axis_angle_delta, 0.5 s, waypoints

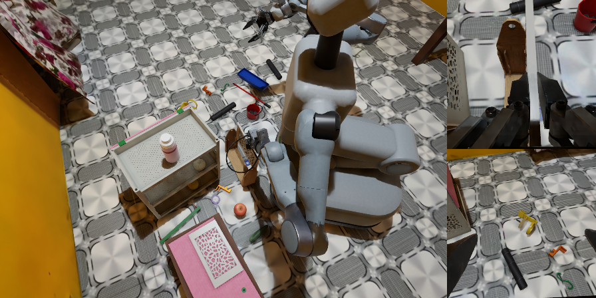R 302 -449 534, 77 31 -57, 39 -92 2, 101. L 211 14 281, 39 -60 -70, -84 -55 0, 9. Camera 208 707 1366, 9 -49 -87, -98 -18 0

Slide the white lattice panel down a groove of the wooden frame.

left position: 0.0 0.0 -1.2; rotation: 0.98 0.18 -0.01 0.1; gripper: 0.0
